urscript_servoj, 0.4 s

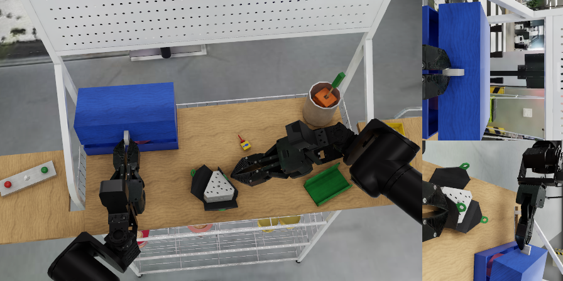R joints -56 -40 74 -72 -42 1 57, 506 -37 153, -3 87 -49, 100 3 0, 0. L joints -16 45 -44 -106 49 3 41, 598 204 181, 98 -2 -19, -2 -100 0, 8. Camera 146 60 1100, 43 -5 -90, -11 -99 0
servoj([-0.9720, -0.6993, 1.2934, -1.2584, -0.7374, 0.0096, 0.9942]) # right
rq_move(255) # right
servoj([-0.2717, 0.7867, -0.7746, -1.8578, 0.8531, 0.0593, 0.7130]) # left
rq_move(233) # left

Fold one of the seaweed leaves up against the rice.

servoj([-0.9766, -0.7066, 1.2900, -1.2713, -0.7415, 0.0168, 0.9919]) # right
servoj([-0.2524, 0.7712, -0.7872, -1.8256, 0.8170, 0.0136, 0.7050]) # left
rq_move(184) # left
